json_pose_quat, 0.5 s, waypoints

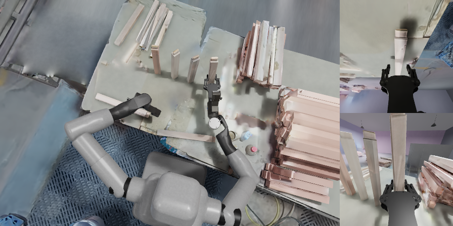R 647 -45 193, 96 27 5, 27 -96 9, 36. L 400 346 71, 4 34 -94, -100 10 -1, 61. Camera 125 50 1447, 21 5 -98, 26 -97 0
{"right": {"position": [0.647, -0.045, 0.193], "rotation": [0.065, -0.679, -0.126, -0.720], "gripper": 0.036}, "left": {"position": [0.400, 0.346, 0.071], "rotation": [0.134, -0.662, 0.728, 0.115], "gripper": 0.061}}

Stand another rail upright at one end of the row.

{"right": {"position": [0.660, -0.044, 0.172], "rotation": [0.065, -0.674, -0.064, -0.733], "gripper": 0.000}, "left": {"position": [0.399, 0.347, 0.068], "rotation": [0.132, -0.662, 0.728, 0.116]}}
